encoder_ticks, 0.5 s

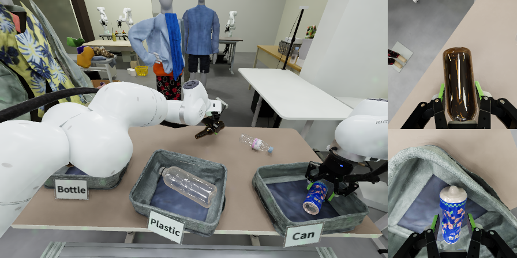R joints 23 -24 -34 -157 -8 128 38, 332 -456 50, -13 12 -98, -64 -77 -1, 59. L joints -34 53 4 -65 -15 147 29, 720 -104 38, 35 -36 -86, -77 -64 -4, 55. Camera -37 5 575, 82 -1 -58, 1 -100 3
2313,1769,1663,259,1954,3506,2484,59,1659,2655,2095,1311,1881,3717,2375,55

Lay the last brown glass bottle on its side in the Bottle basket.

2401,1808,1668,420,1983,3416,2269,75,1764,2363,2025,920,1819,3778,2567,15
